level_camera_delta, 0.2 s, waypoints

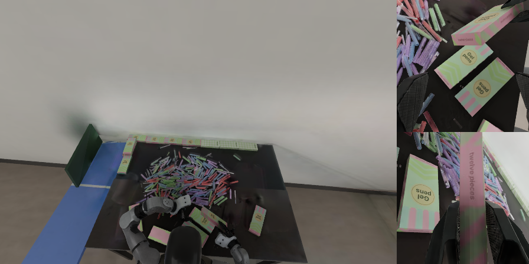R 136 978 257, -48 27 83, 54 -65 53, 21. L -15 899 303, 68 72 12, 24 -6 -97, 81. Camera 1113, 2 73 69, 100 -3 0

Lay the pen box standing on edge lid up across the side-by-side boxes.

R440480520541464478483 L498500503500498499501
